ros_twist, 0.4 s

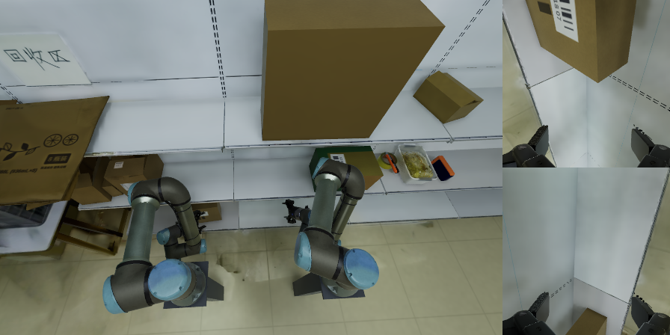R 447 -191 358, 47 40 -79, -84 -5 -53, 88. L 401 331 385, 52 -57 -64, 76 -3 65, 88. Camera -87 43 1757, 53 -2 -85, -5 -100 -1

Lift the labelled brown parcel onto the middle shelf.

right_twist: {linear: {x: 0.018, y: 0.053, z: -0.014}, angular: {x: -0.03, y: -0.01, z: 0.00}}
right_gripper: {position: 0.088}
left_twist: {linear: {x: 0.011, y: 0.052, z: -0.024}, angular: {x: 0.01, y: -0.01, z: 0.03}}
left_gripper: {position: 0.088}
